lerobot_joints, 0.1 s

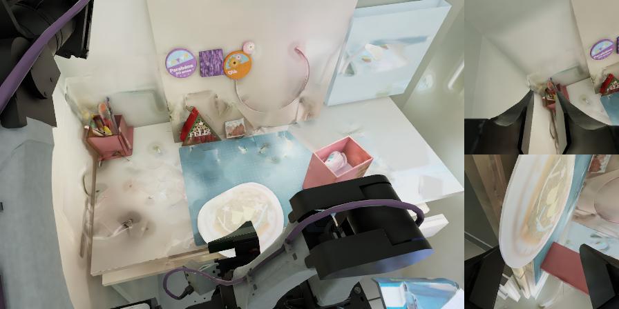R joints 90 88 23 -33 61 6, 147 -60 32, 88 -7 -48, 48 3 88, 85. L joints 0 72 106 -44 8 26, 342 161 484, 98 -15 -16, -20 -89 -41, 26. Camera -114 32 702, 60 -13 -79, -22 -98 -1
{"right_j1.pos": 90.0, "right_j2.pos": 87.5, "right_j3.pos": 22.8, "right_j4.pos": -33.4, "right_j5.pos": 61.0, "right_j6.pos": 5.6, "right_grip.pos": 98, "left_j1.pos": -0.3, "left_j2.pos": 72.0, "left_j3.pos": 106.3, "left_j4.pos": -43.6, "left_j5.pos": 8.5, "left_j6.pos": 26.0, "left_grip.pos": 29}

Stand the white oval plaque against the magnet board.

{"right_j1.pos": 89.0, "right_j2.pos": 86.9, "right_j3.pos": 23.0, "right_j4.pos": -31.0, "right_j5.pos": 61.2, "right_j6.pos": 4.6, "right_grip.pos": 99, "left_j1.pos": -0.3, "left_j2.pos": 72.0, "left_j3.pos": 106.3, "left_j4.pos": -43.6, "left_j5.pos": 8.5, "left_j6.pos": 26.0, "left_grip.pos": 30}
